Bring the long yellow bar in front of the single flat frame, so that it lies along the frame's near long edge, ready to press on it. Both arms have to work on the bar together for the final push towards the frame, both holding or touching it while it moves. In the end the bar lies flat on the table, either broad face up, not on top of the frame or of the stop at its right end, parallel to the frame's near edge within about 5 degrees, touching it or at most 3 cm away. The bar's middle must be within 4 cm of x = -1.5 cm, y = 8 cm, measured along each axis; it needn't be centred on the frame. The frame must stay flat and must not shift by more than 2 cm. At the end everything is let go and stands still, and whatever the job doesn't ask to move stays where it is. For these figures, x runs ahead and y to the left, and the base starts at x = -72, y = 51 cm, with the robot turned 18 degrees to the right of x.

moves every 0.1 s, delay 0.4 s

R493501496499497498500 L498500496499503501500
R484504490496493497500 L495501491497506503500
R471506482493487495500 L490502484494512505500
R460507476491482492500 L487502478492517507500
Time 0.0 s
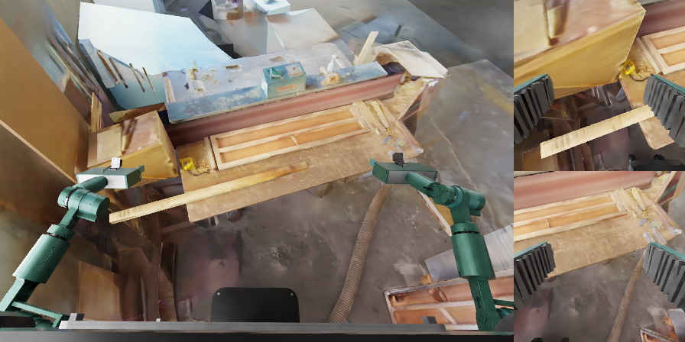C558 R612687377501565576600500498080e613642249 L379694373502568573600500498080e373641248 E500558

R453507471490478490500 L483502473491520509500
R449507468489476489500 L482502470490523510500
R449507468489476489500 L481502470489523510500
R449507468489476490500 L481502470489522510500
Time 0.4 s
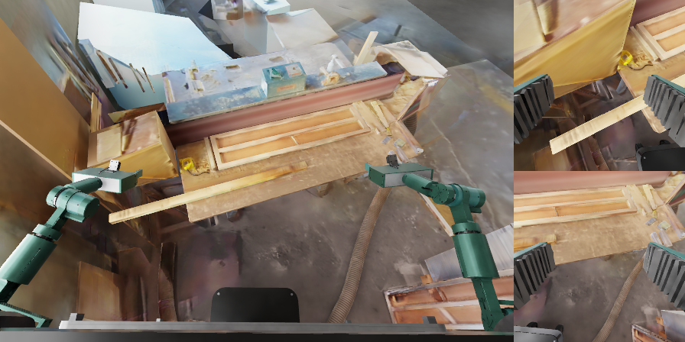C558 R601688371494572570598493517080e616642249 L376694367509574567598506480080e361638248 E500558

R449507468489476489500 L482502470490523510500
R449506469489476489500 L482501470490523510500
R448505469489476489500 L482501470489522510500
R448505469489476490500 L482502470489522510500
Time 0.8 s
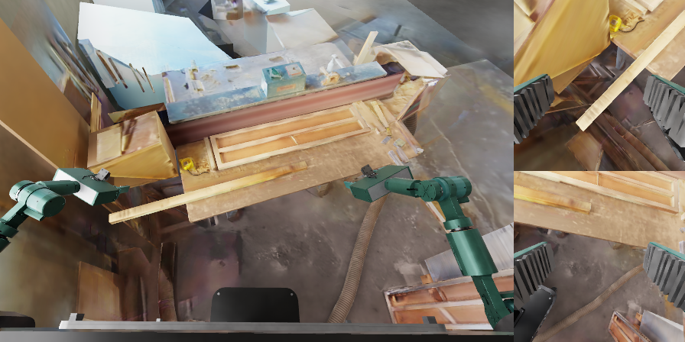C558 R579691358484584552583483553080e617641254 L369695355517585550583515446080e339627250 E500558

R448505469489476490500 L482501470490523510500
R448504469489476489500 L482501470490523510500
R448504469489476489500 L483501471490522510500
R449503469490476490500 L483501472490522510500
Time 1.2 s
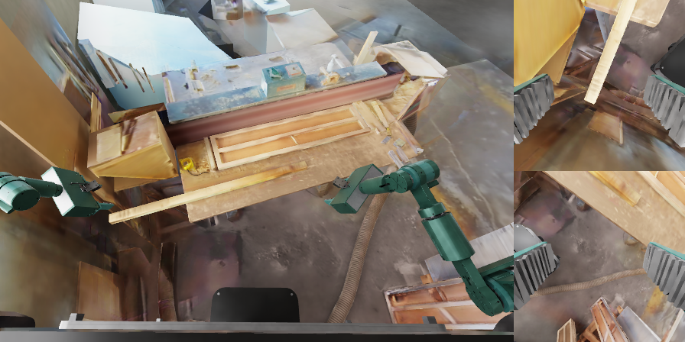C558 R558694345484594531555482581080e609639266 L361697342517594529555515418080e326616255 E500558

R455502473491479492500 L485501475491519509500
R460502477492482492500 L487501478492516507500
R471502483494487494500 L491500484494512505500
R481500489496492497500 L495500490497507503500
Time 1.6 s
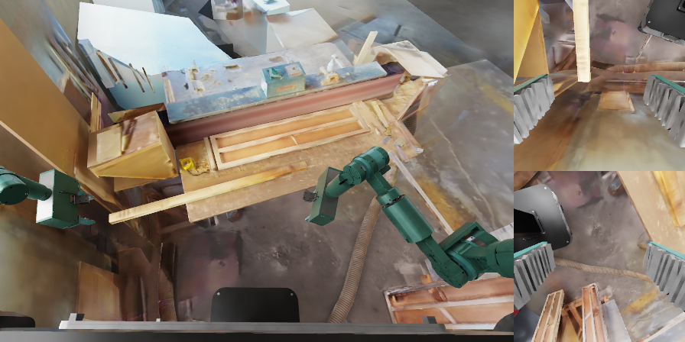C558 R537696332493599510520491598080e594635277 L353697329509599510521508402080e320609259 E500558

R491500493498496499500 L498500495499503501500
R496500497 L500500498
R497500498
R498500497
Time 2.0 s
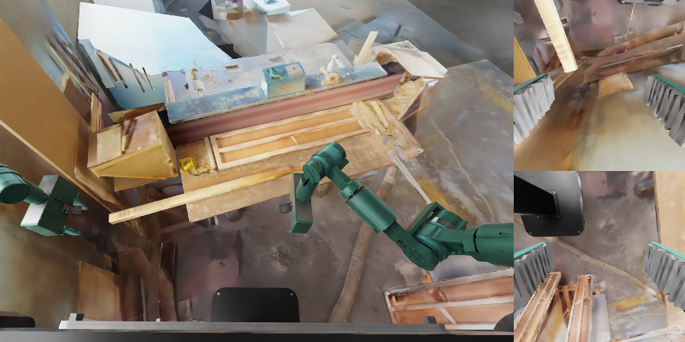C558 R525697325501600500501500600080e582631283 L349697323501600501502501400080e318606262 E500558

R498500497
R498500498
R498500499
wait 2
B504497502
B509495504
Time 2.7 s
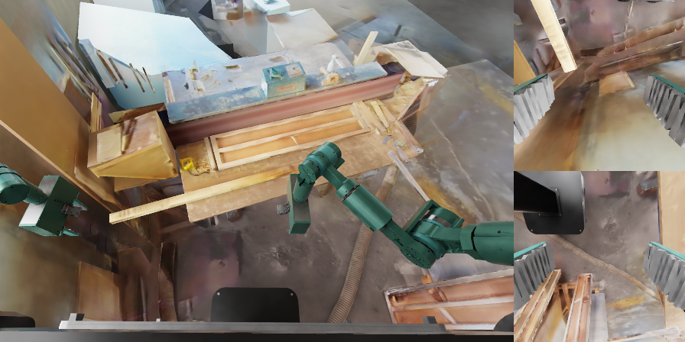C558 R524697325501600500500500600080e580630284 L349697323501600500501500400080e318606262 E500558

B513492506
B516490507
B517490508
B517490508
B516490508
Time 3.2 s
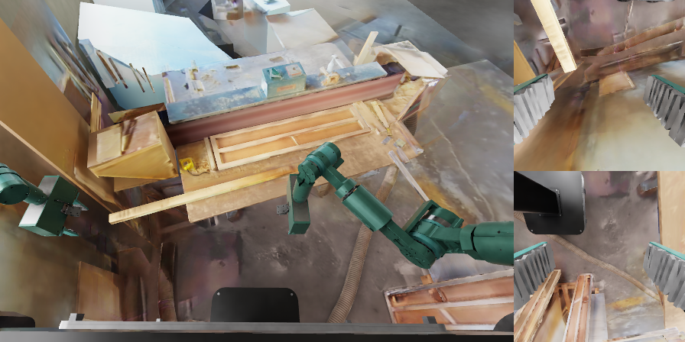C558 R524697324501600500499500600080e580630284 L349697323501600500501500400080e318606262 E500558

B516490508
B516490508
B516490508
B517490508
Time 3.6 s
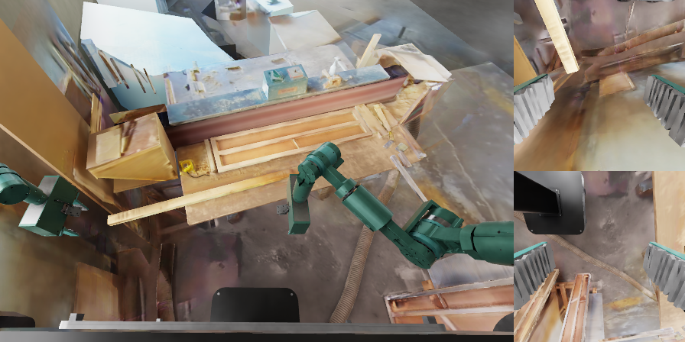C558 R524697324501600500499500600080e580630283 L349697323501600500501500400080e318606262 E500558

B517490508
B517490508
B517490509
B516490509
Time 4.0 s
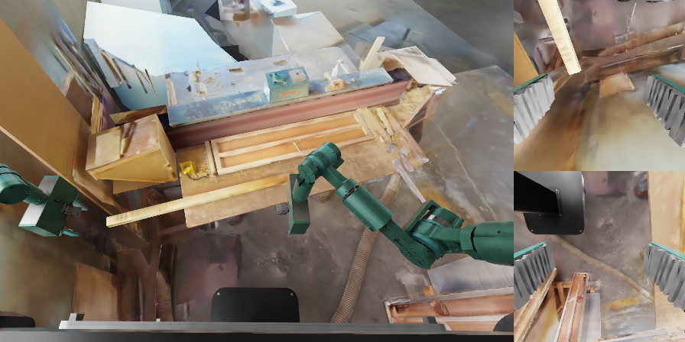C558 R524697324501600500499500600080e580630283 L349697323501600500501500400080e318606262 E500558

B516490509
B516490508
B517490508
B517490508
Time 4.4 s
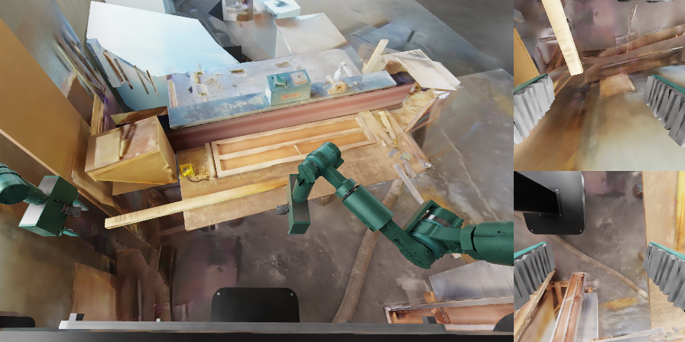C558 R524697324501600500499500600080e580630283 L349697323501600500501500400080e318606262 E500558

B517490508
B517489508
B516489508
B516489509
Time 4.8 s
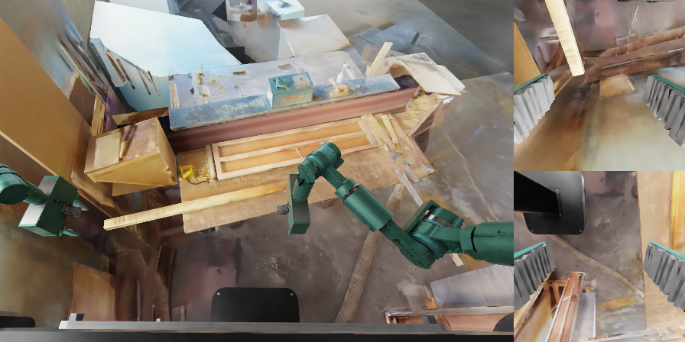C558 R524697324501600500499500600080e580630283 L349697323501600500501500400080e318606262 E500558

B516490509
B516490509
B517490508
B517490508
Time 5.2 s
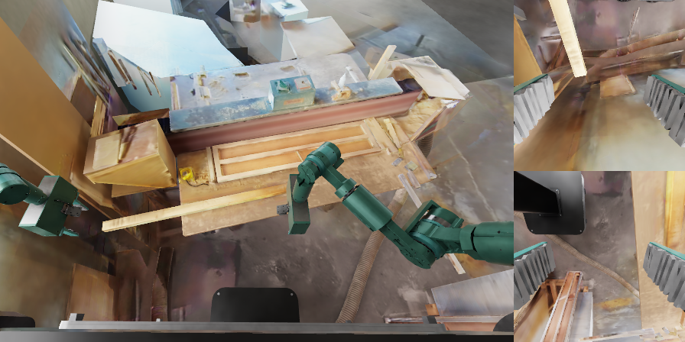C558 R524697324501600500499500600080e580630283 L349697323501600500501500400080e318606262 E500558

B517490508
B517490508
B516490508
B516490508
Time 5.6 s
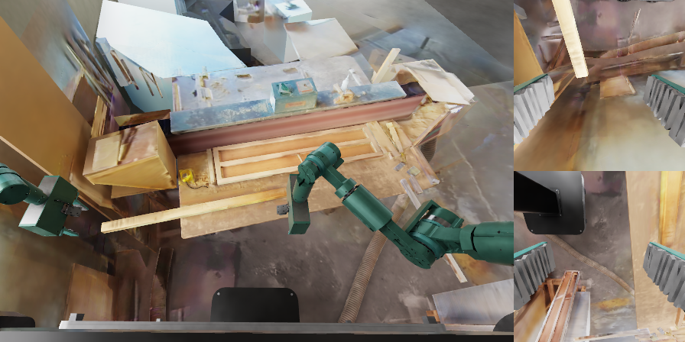C558 R524697324501600500499500600080e580630283 L349697323501600500501500400080e318606262 E500558

B516490508
B516490509
B517490509
B517490509
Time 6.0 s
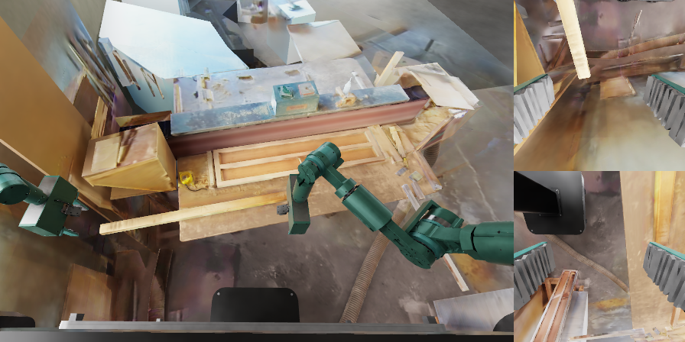C558 R524697324501600500499500600080e580630283 L349697323501600500501500400080e318606262 E500558

B517489508
B516489508
B516489508
B516490508
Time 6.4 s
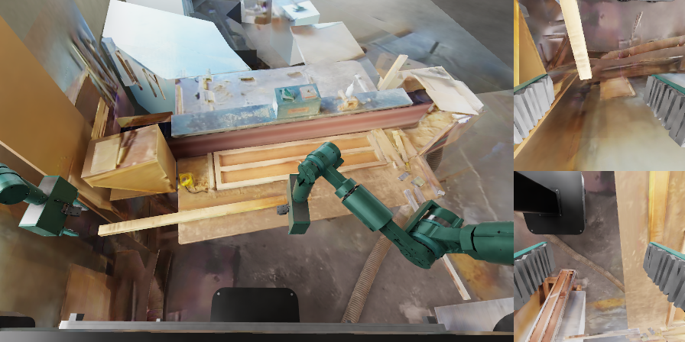C558 R524697324501600500499500600080e580630283 L349697323501600500501500400080e318606262 E500558

B516490508
B517490508
B517490508
B517490509
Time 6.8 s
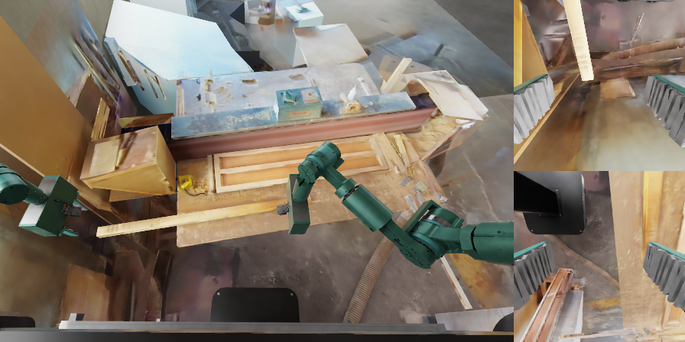C558 R524697324501600500499500600080e580630283 L349697323501600500501500400080e318606262 E500558

B517490509
B516490509
B516490508
B516489508
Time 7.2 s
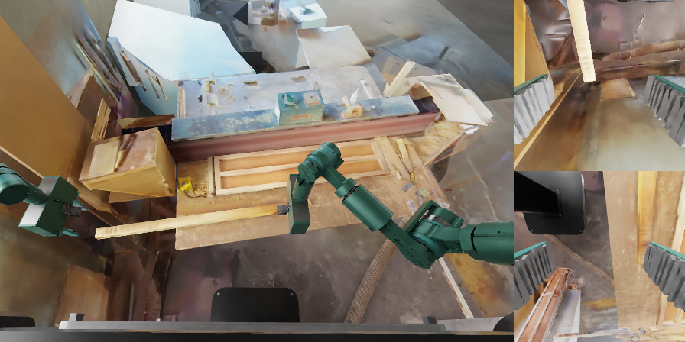C558 R524697324501600500499500600080e580630283 L349697323501600500501500400080e318606262 E500558

B516489508
B516489508
B517490508
B517490509
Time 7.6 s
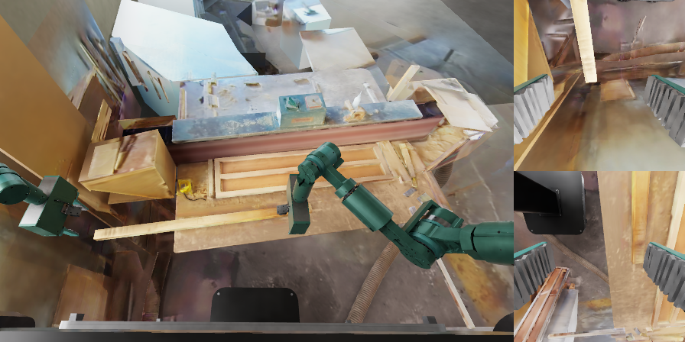C558 R524697324501600500499500600080e580630283 L349697323501600500501500400080e318606262 E500558

B517490509
B516490509
B516490508
B516490508
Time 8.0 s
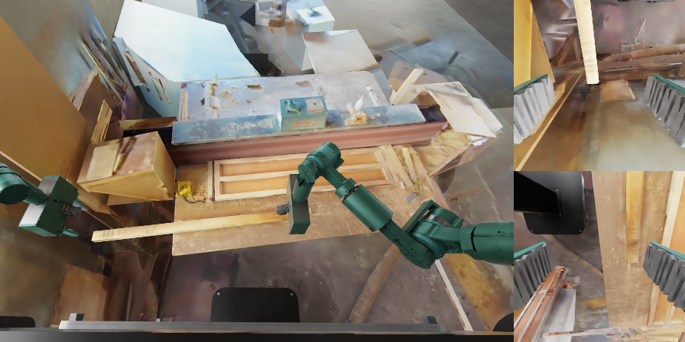C558 R524697324501600500499500600080e580630283 L349697323501600500501500400080e318606262 E500558

B516490508
B516489508
B516489508
B517489509
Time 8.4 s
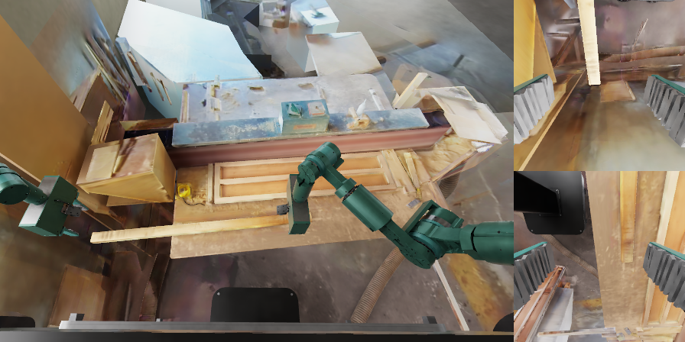C558 R524697324501600500499500600080e580630283 L349697323501600500501500400080e318606262 E500558

B517490509
B517490508
B516490508
B516489508
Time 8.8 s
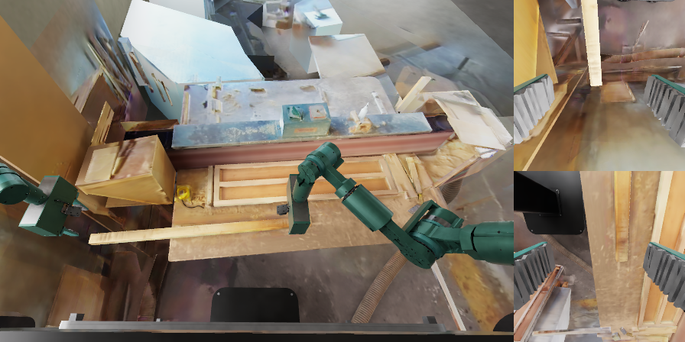C558 R524697324501600500499500600080e580630283 L349697323501600500501500400080e318606262 E500558

B516489508
B516489509
B517490509
B516490509
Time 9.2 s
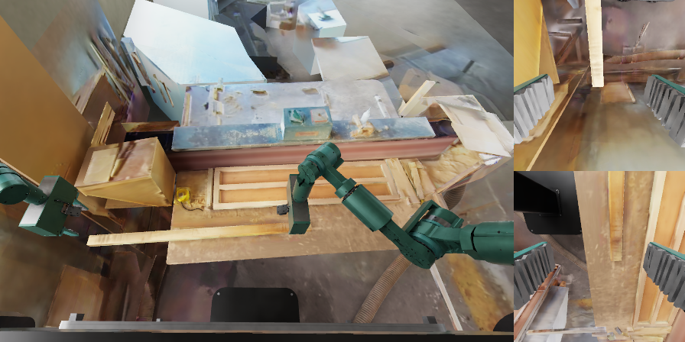C558 R524697324501600500499500600080e580630283 L349697323501600500501500400080e318606262 E500558

B516490508
B516490508
B516490508
B517489508
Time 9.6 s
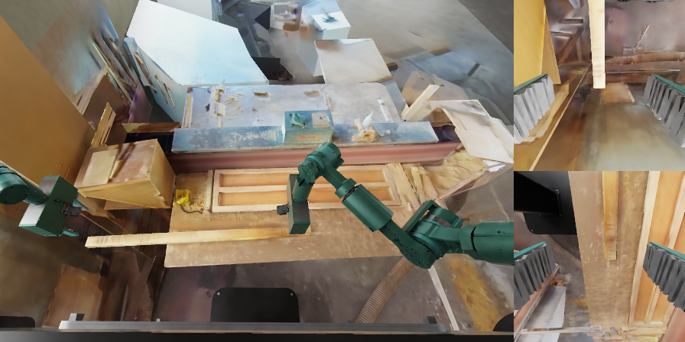C558 R524697324501600500499500600080e580630283 L349697323501600500501500400080e318606262 E500558

B517489508
B512492506
B508495504
hold
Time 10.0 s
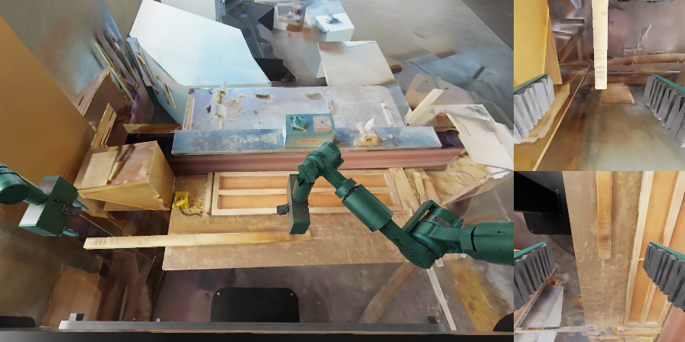C558 R524697324501600500499500600080e580630283 L349697323501600500501500400080e318606262 E500558

hold
hold
R500507500e500507500 L500507500e500507501
R500514500e500514500 L500514500e500514501
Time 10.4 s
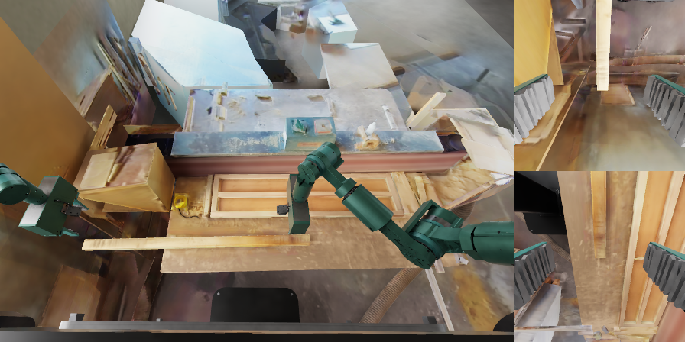C558 R524697324501600500499500600080e580631283 L349697323501600500501500400080e318606262 E500558

R500518500e500518500 L500517500e500518501
R500518500e500518500 L500517500e501518501
R500517500e500518500 L500518500e501518501
R500517500e500518500 L500518500e501518501
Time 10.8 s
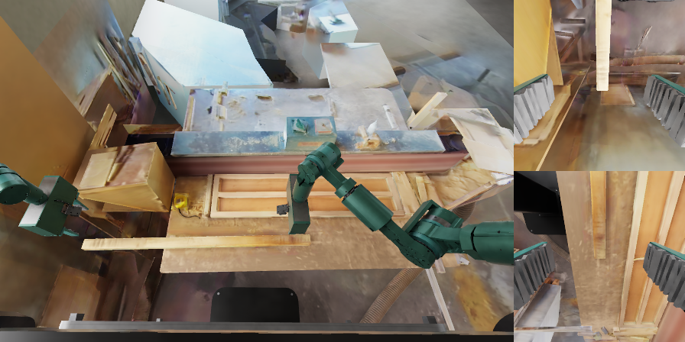C558 R524697324501600500499500600080e580630283 L349697323501600500501500400080e318606262 E500558

R500518500e500518500 L500518500e501518501
R501518500e500517500 L500518500e501518501
R500518500e500517500 L500517500e501518501
R500518500e500518500 L500517500e500518501
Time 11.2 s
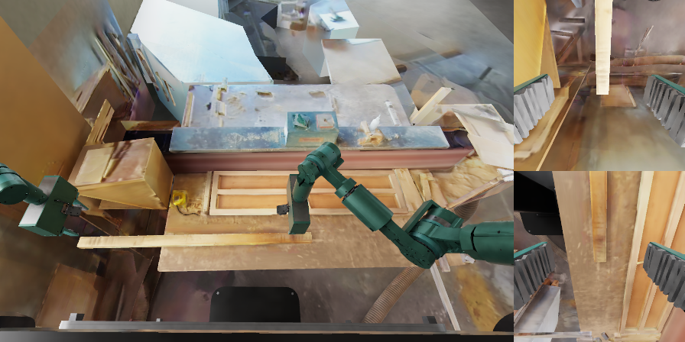C558 R524697324501600500499500600080e580630283 L349697323501600500501500400080e318606262 E500558

R500517500e500518500 L500518500e500518501
R500517500e500518500 L500518500e500518501
R500518500e500517500 L500518500e500518501
R500518500e500517500 L500518500e501518501
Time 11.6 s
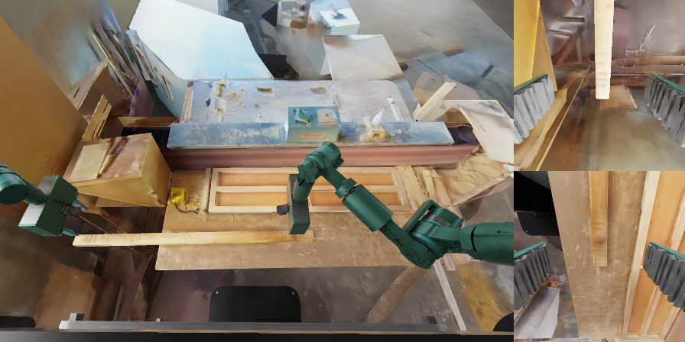C558 R524697324501600500499500600080e580630283 L348697323501600500501500400080e318606262 E500558

R500517500e500517500 L500517501e501518501
R500517500e500518500 L500517500e500518501
R500518500e500518500 L500518500e500517501
R500518500e500518500 L499518500e500518501
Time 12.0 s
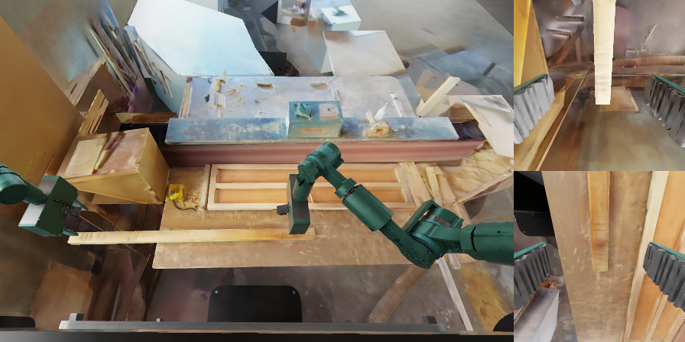C558 R524697324501600500499500600080e580630283 L349697323501600500501500400080e318606262 E500558

R500518500e500518500 L500517500e500518501
R500518500e500517500 L500518500e501518501
R500517500e500517500 L500518500e501518501
R500517500e500518500 L501517500e500518501
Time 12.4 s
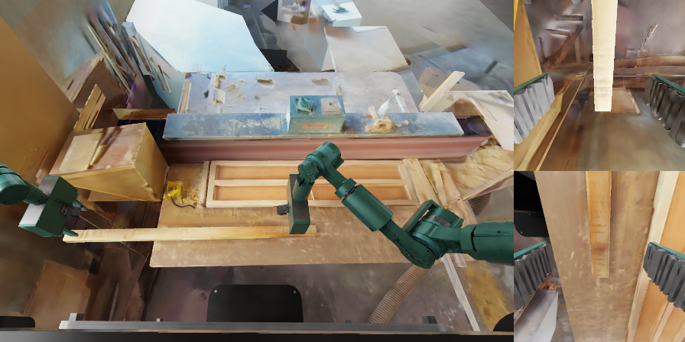C558 R524697324501600500499500600080e580630283 L349697322501600500501500400080e318606262 E500558

R500518500e500518500 L500518500e500518501
R500512500e500511500 L500512501e501512501
R500506500e500505500 L500505500e501506501
R500503500e500503500 L500503500e500503501
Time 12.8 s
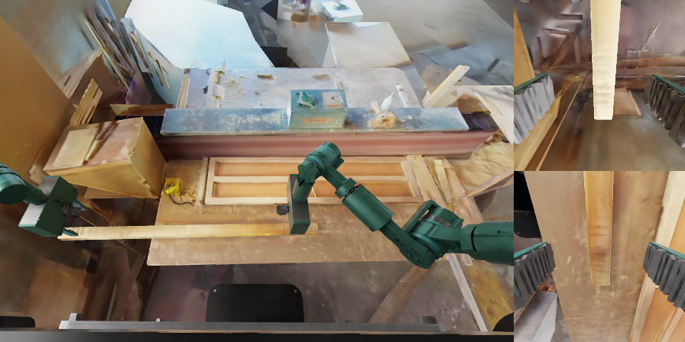C558 R524697324501600500499500600080e580630283 L349697323501600500501500400080e318605262 E500558

R500503500e500504500 L500503500e500503501
R500503500e500505500 L500503500e499504501
R500503500e500506500 L500503500e499504502
R501503500e501504500 L500503501e500504501
